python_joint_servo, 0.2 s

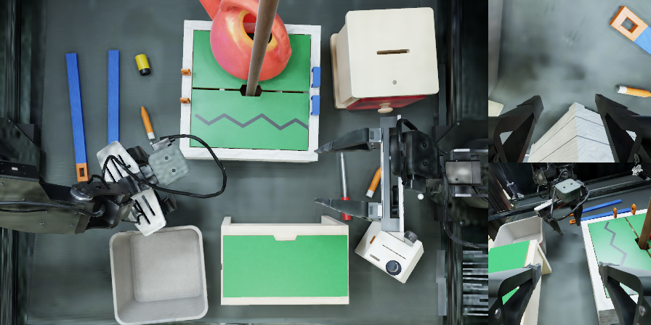R joints -1 -34 61 3 -4 9, -4 -123 196, -1 90 -43, 98 -8 -19, 64. L joints -10 -2 42 22 37 -57, -11 139 51, 18 -29 -94, 86 51 1, 64. Camera -2 3 701, 3 -3 -100, 0 -100 3
right.servo_j([-0.010, -0.588, 1.068, 0.050, -0.070, 0.165])
right.gripper.move(0.064)
left.servo_j([-0.180, -0.036, 0.725, 0.383, 0.639, -1.003])
left.gripper.move(0.064)

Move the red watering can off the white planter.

right.gripper.move(0.060)
left.servo_j([-0.175, -0.041, 0.721, 0.377, 0.644, -1.000])
left.gripper.move(0.063)
